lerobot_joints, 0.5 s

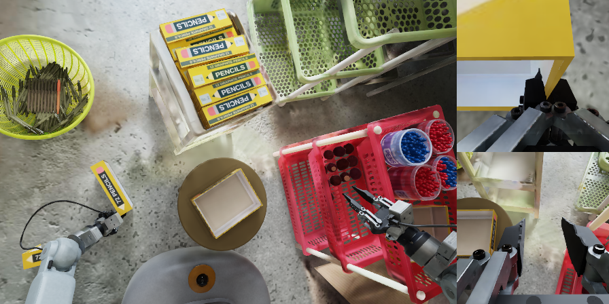R joints -170 24 149 126 88 -43 -22, 403 -333 633, 63 36 -68, 50 -87 0, 33. L joints 66 -48 -6 -69 -7 -9 40, 345 261 70, 35 -58 -73, -87 -49 -4, 3. Camera 442 191 1253, 11 -29 -95, -3 -96 28
{"right_j1.pos": -170.1, "right_j2.pos": 24.4, "right_j3.pos": 149.3, "right_j4.pos": 126.2, "right_j5.pos": 87.9, "right_j6.pos": -42.6, "right_j7.pos": -21.6, "right_grip.pos": 36, "left_j1.pos": 65.9, "left_j2.pos": -47.6, "left_j3.pos": -6.4, "left_j4.pos": -68.9, "left_j5.pos": -6.9, "left_j6.pos": -8.7, "left_j7.pos": 40.3, "left_grip.pos": 3}

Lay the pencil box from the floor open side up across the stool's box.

{"right_j1.pos": -170.1, "right_j2.pos": 24.4, "right_j3.pos": 149.3, "right_j4.pos": 126.2, "right_j5.pos": 87.9, "right_j6.pos": -42.6, "right_j7.pos": -21.6, "right_grip.pos": 36, "left_j1.pos": 67.7, "left_j2.pos": -45.7, "left_j3.pos": -7.6, "left_j4.pos": -73.1, "left_j5.pos": -8.1, "left_j6.pos": -6.5, "left_j7.pos": 40.4, "left_grip.pos": 0}
